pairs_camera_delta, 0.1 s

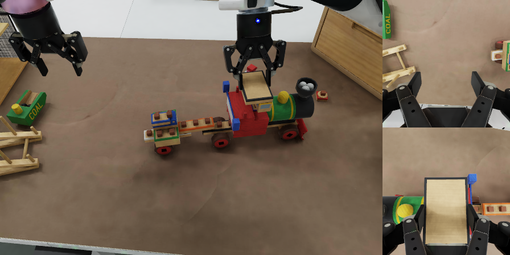R 150 -102 711, 9 91 39, -99 11 -3, 64. L -294 -125 681, 3 61 79, 100 1 -5, 78. Camera 703, -4 -61 -79

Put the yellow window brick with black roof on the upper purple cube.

R: position x=+0 y=+8 z=+13 rotation rx=+0.6 ry=-0.9 rz=+0.2 grip=-40 | L: position x=+0 y=+0 z=+0 grip=-1
